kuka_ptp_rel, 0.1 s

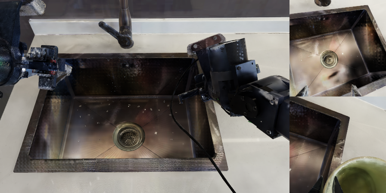R joints 20 91 69 -19 19 -7, 440 -201 328, 76 -4 -65, 19 -94 28, 12. L joints -28 87 99 -57 4 -13, 360 112 459, 58 -38 -72, -32 -92 22, 47. Camera 74 -37 756, 60 -2 -80, -3 -100 0

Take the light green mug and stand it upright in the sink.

R: PTP_REL {A1 2.61, A2 0.13, A3 -1.32, A4 2.37, A5 2.46, A6 -2.89}
R: GRIP(0.0)
L: GRIP(45.5)
